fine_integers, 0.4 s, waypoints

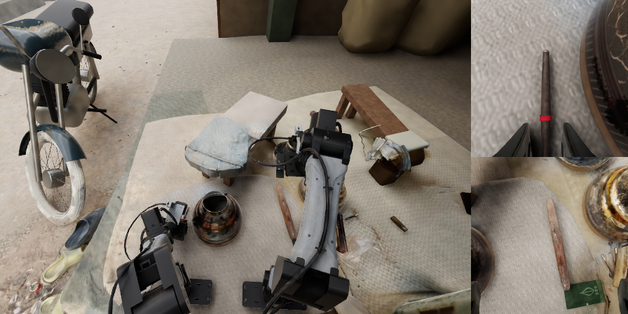R 276 -199 313, 46 0 -89, -1 -100 0, 98. L 235 199 12, 69 -13 -71, -19 -98 0, 24. Camera -120 -28 802, 67 3 -74, 5 -100 1
27628,-19948,31283,-30513,97,-7409,9820,23548,19946,1195,28287,-2722,11578,2429

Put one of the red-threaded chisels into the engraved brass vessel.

27630,-19949,31287,-30513,98,-7412,9820,22749,19909,395,28590,-2282,10776,56
